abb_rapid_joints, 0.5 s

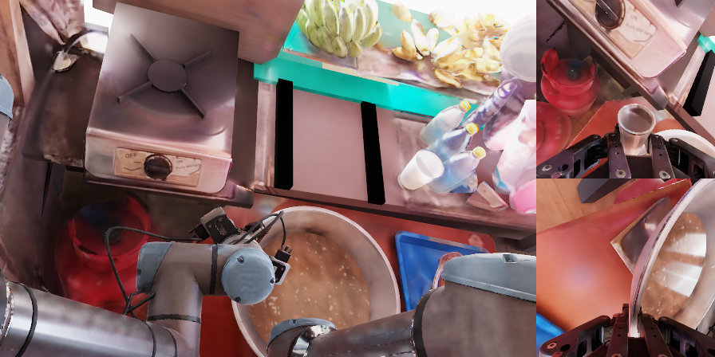R joints 7 -83 138 -116 -61 -73, 295 -521 119, 43 47 -77, 13 81 57, 12. L joints 12 -71 122 -148 -60 54, 366 -137 150, 50 -1 -86, 67 -63 39, 35. Camera -3 -1 1065, 49 -17 -85, 19 -93 30
T_ROB_R: MoveAbsJ [7.5,-83.2,138.0,-116.3,-61.1,-73.3], vmax, fine, tool0;
T_ROB_R: g_MoveTo 12.0;
T_ROB_L: MoveAbsJ [12.1,-71.4,122.5,-148.0,-60.0,53.8], vmax, fine, tool0;
T_ROB_L: g_MoveTo 34.6;

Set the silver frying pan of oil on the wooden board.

T_ROB_R: MoveAbsJ [7.5,-82.3,138.2,-117.4,-61.1,-73.3], vmax, fine, tool0;
T_ROB_R: g_MoveTo 0.3;
T_ROB_L: MoveAbsJ [12.1,-70.7,122.7,-149.1,-59.9,53.8], vmax, fine, tool0;
T_ROB_L: g_MoveTo 0.4;
